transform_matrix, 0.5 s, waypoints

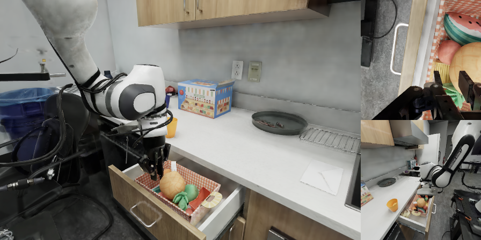R 486 100 199, 0 -3 -100, 97 24 -1, 28. Camera 176 -346 599, 64 68 -36, 73 -69 -1
matrix: -0.244 0.970 -0.002 0.486 0.969 0.244 -0.029 0.100 -0.028 -0.010 -1.000 0.199; gripper: 0.028

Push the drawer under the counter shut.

matrix: -0.653 0.755 0.051 0.410 0.755 0.655 -0.022 0.093 -0.050 0.024 -0.998 0.206; gripper: 0.000
